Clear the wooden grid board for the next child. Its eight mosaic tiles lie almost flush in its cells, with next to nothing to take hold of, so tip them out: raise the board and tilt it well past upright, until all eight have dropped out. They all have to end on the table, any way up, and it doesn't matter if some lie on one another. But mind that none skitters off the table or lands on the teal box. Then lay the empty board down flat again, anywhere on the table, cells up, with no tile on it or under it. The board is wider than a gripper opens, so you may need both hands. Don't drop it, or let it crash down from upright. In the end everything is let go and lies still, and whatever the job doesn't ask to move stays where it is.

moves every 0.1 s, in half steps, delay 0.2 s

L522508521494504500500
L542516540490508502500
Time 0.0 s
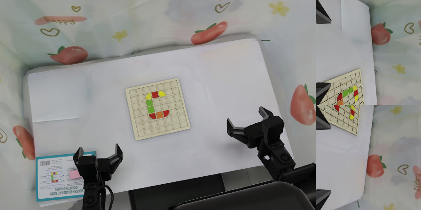C581 R570700278473555579594498534107e607641156 L454704251491559580600504508107e470643128

L549510556493510502500e453548549
L548510557493510502500e448550558
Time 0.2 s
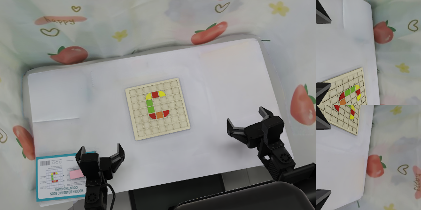C581 R570700278473555579594498534107e607641156 L458707254492563577600505506107e468646131

L551512557490512502500
L549512556492510500500
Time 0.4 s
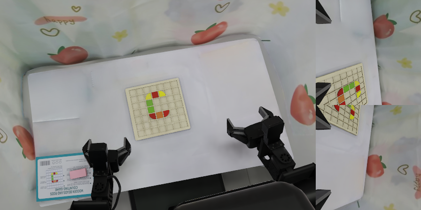C581 R570700278473555579594498534107e607641156 L462709259494566575600506503107e465651136

L548510557493508502500
L548514557492508500500e482546580
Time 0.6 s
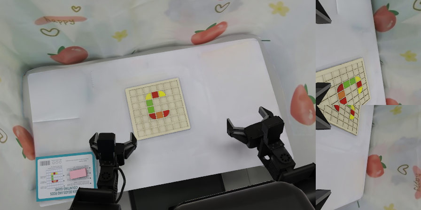C581 R570700278473555579594498534107e607641156 L467710264497569572600506499107e463656143

L551512557492508500500e481540581
L542514557492510503500
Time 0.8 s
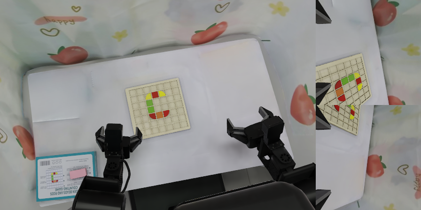C581 R570700278473555579594498534107e607641156 L473713268499572570600505497107e462660150

L549516558492510500500
L549514556492510500500
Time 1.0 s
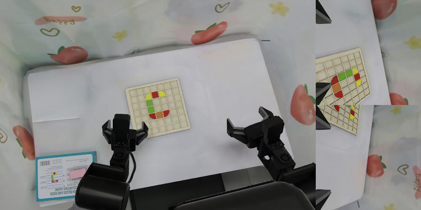C581 R570700278473555579594498534107e607641156 L477715273500575567600506493107e461664158

L549514556492510500500
L548518557490510502500
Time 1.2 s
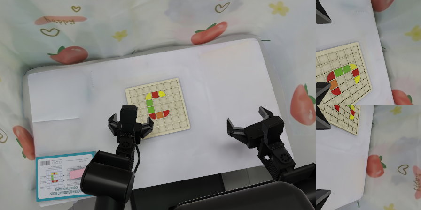C581 R570700278473555579594498534107e607641156 L482717278503577563599506489107e463667166

L548518554490508502500e501512589
L548516554490508502500e498508589
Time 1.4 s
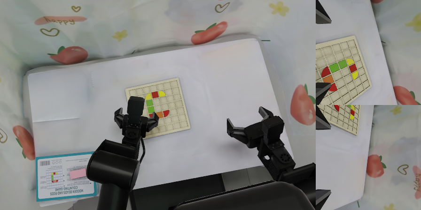C581 R570700278473555579594498534107e607641156 L487720283504580560599506485107e464669174

L544520556490510502500
L544520556490510502500
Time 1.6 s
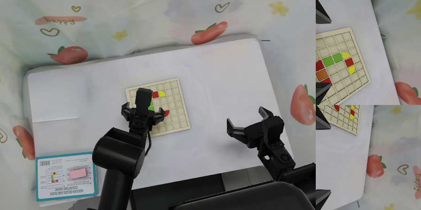C581 R570700278473555579594498534107e607641156 L492722287506583556598505483107e464670183

L548522551489510500500
L548522551489510500500
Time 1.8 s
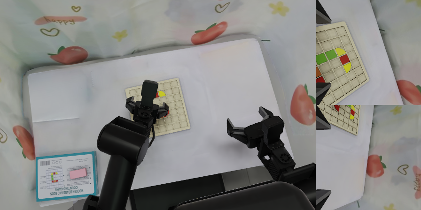C581 R570700278473555579594498534107e607641156 L496725292507585553598505479107e466670191

L546522550489510500500e502484588
L546524550489510500500e498476592
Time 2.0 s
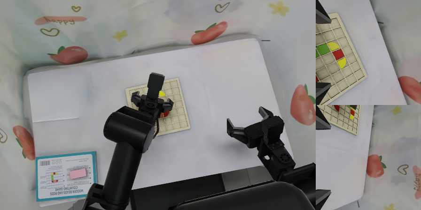C581 R570700278473555579594498534107e607641156 L501728297509587548597504476107e468669199

L537526554490510504500
L536524549490510504500
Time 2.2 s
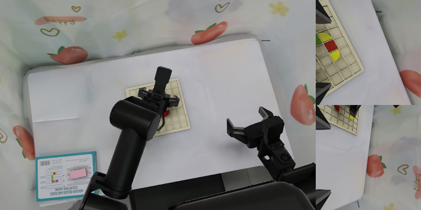C581 R570700278473555579594498534107e607641156 L506731301511589544596502472107e468667208

L528512532494506500500
L516510527496506502500
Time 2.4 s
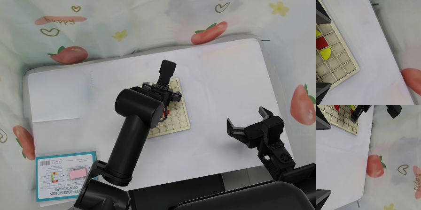C581 R570700278473555579594498534107e607641156 L510734305511591539595502469107e469665215

L517518522493506502500
L512516525494504503500
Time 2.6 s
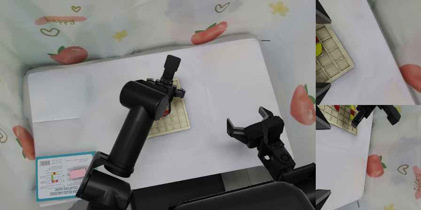C581 R570700278473555579594498534107e607641156 L512736307513592538594501467107e470662221

L505510524497504503500
L505508518
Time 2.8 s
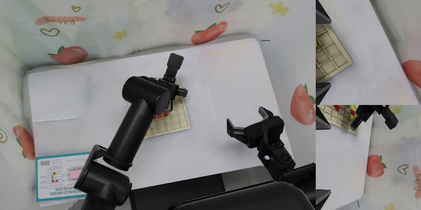C581 R570700278473555579594498534107e607641156 L515738309513593535594500465107e469659226

L505508513497504503500
L503508511
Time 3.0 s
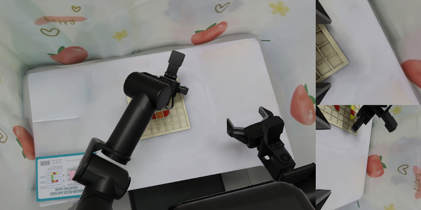C581 R570700278473555579594498534107e607641156 L516739310513593534593500464107e469657230

L500504514
L502504513499502501500
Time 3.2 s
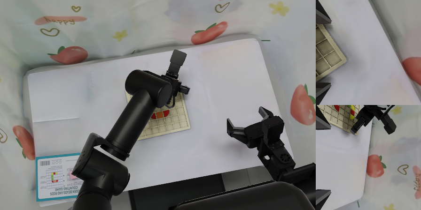C581 R570700278473555579594498534107e607641156 L516740311513594532593499463107e469655232

L503506511
L496502513
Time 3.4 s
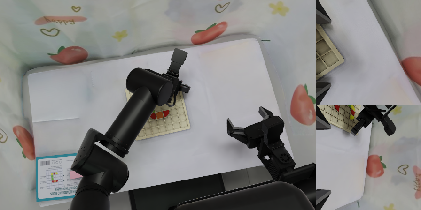C581 R570700278473555579594498534107e607641156 L518741312514594532593499463107e469653235

L493500507
L497500503e497490509
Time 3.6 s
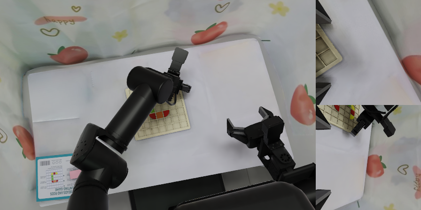C581 R570700278473555579594498534107e607641156 L518741313514594532593499462107e469651237

Le497492509
L490500504
